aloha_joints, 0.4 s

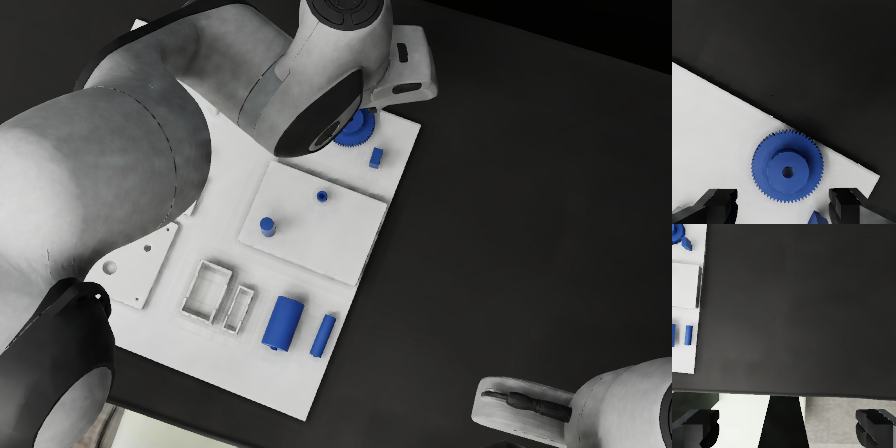R joints 0 -39 -1 -159 0 119 44, 324 -255 306, -2 1 -100, 1 -100 -1, 78. L joints -10 41 -10 -100 9 141 -3, 627 36 70, 0 -2 -100, 40 -91 1, 51. Camera 268 -56 1109, 21 6 -98, 28 -96 0
[-0.168, 0.723, -0.174, -1.751, 0.163, 2.460, -0.056, 0.65, -0.002, -0.674, -0.009, -2.774, -0.002, 2.081, 0.767, 1.00]

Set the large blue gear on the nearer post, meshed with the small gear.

[-0.187, 0.789, -0.158, -1.707, 0.190, 2.477, -0.048, 0.67, -0.002, -0.674, -0.009, -2.774, -0.002, 2.081, 0.767, 1.00]
